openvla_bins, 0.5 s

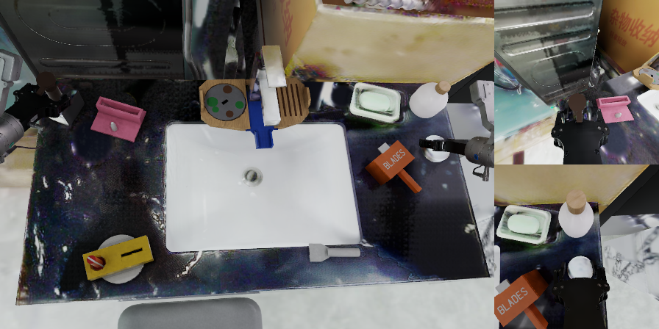R 461 -53 972, -13 -17 98, 99 -1 13, 67. L -400 -151 829, 20 -60 78, 95 33 1, 50. Camera 1012, 13 -34 -93

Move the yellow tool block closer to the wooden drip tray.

118 135 88 131 122 119 244 119 157 114 128 128 128 181
